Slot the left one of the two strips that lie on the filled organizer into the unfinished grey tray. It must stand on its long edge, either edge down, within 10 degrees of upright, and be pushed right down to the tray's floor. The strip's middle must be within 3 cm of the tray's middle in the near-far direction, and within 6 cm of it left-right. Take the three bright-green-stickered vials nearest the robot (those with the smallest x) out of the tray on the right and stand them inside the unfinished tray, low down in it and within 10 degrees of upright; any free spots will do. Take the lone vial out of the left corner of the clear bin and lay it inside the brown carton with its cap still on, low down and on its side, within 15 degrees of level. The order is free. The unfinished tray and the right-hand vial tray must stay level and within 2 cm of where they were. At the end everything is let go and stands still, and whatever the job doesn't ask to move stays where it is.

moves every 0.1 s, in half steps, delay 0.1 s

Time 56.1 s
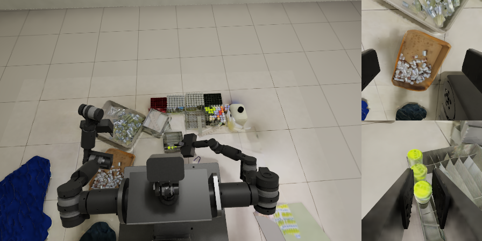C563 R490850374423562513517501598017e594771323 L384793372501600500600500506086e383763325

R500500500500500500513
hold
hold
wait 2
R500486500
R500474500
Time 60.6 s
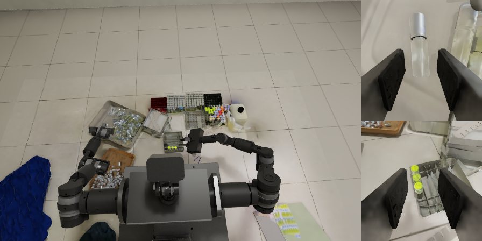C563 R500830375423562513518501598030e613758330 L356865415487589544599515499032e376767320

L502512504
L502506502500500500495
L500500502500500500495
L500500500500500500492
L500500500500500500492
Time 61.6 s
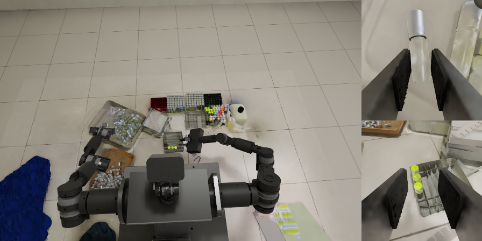C563 R500830375423562513518501598030e613758330 L356867416487589545599515500019e378764324

L500500500500500500506
hold
hold
hold
L500488498
L500474496
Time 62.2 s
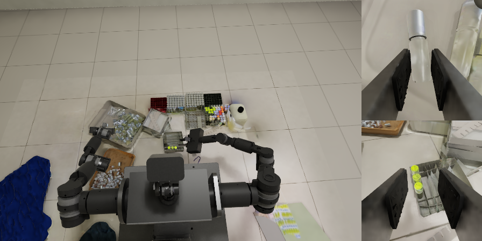C563 R500830375423562513518501598030e613758330 L357866416487588545599515500019e377764323

L500452492
L499440482
L499426478
L499416476
L497438482
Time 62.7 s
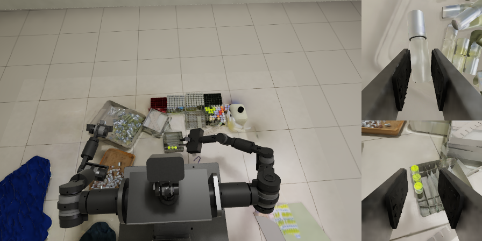C563 R500830375423562513518501598030e613758330 L357849413487588545599515500019e373773312

L498464490
L500484496
L500496498
hold
hold
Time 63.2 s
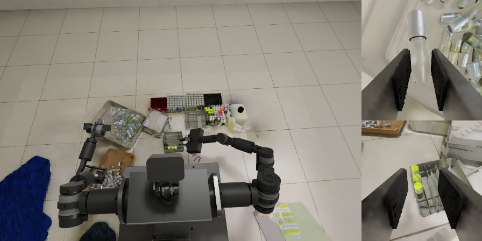C563 R500830375423562513518501598030e613758330 L357843411487588545599515500019e371775307

hold
L505500486500504498500
L509500472500508498500
L523504439500516496500
L534504413498524496500
L539502394498530494500
L544504380498532492500
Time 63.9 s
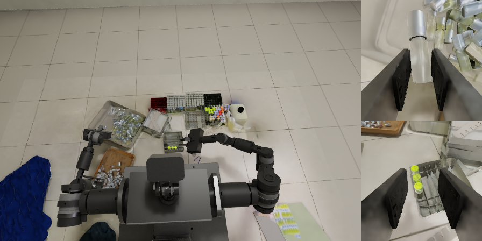C563 R500830375423562513518501598030e613758330 L363842397497589546598512484019e368780293

L546508374498532494500
L546506376498534494500
L542518380496534492500
L539530386496534492500
L526562421498518496500
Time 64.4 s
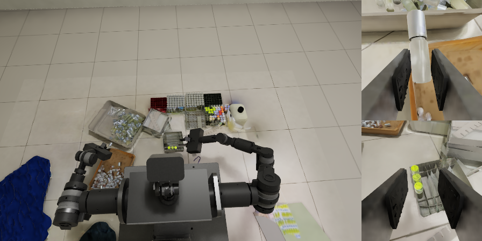C563 R500830375423562513518501598030e613758330 L375845365517589543589506454019e361782266

L512590457
L505582476
L502564490
L500542496
L502526500
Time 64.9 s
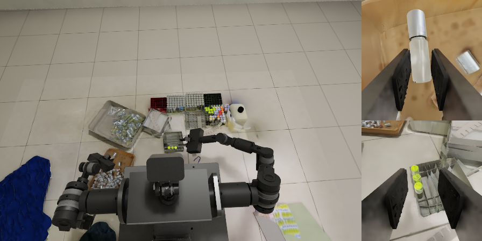C563 R500830375423562513518501598030e613758330 L376863355519589541587504450019e363782257

L502512502
hold
hold
hold
L500500500500500500514
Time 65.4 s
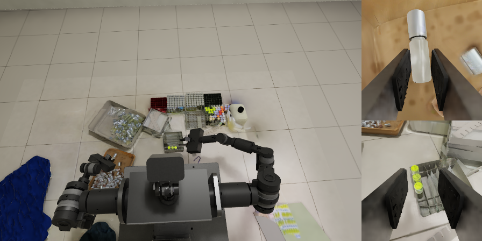C563 R500830375423562513518501598030e613758330 L377866355519589541587504450019e364782257

L500500500500500500513
hold
hold
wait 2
L500490500
L500480500
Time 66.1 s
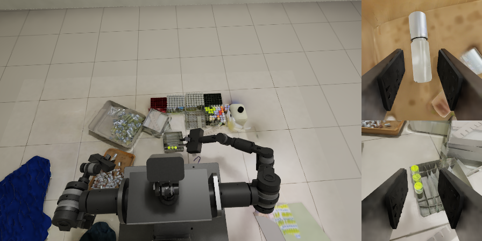C563 R500830375423562513518501598030e613758330 L377865356519589542587504450032e364782257

L498460502
L496442504
L492422510
L489408516
L489416518
